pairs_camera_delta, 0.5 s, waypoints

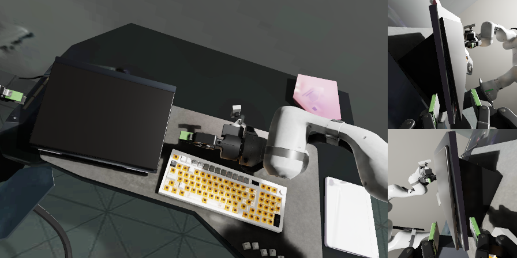R -30 22 885, -98 -20 7, 4 16 99, 55. L -466 -82 826, 90 26 35, 37 -5 -93, 55. Camera 864, 25 -53 -81

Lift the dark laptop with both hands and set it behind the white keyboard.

R: position x=-50 y=-20 z=+13 rotation rx=-0.1 ry=+0.1 rz=+0.3 | L: position x=+46 y=+3 z=+27 rotation rx=+0.2 ry=-0.1 rz=-0.5 grip=+1
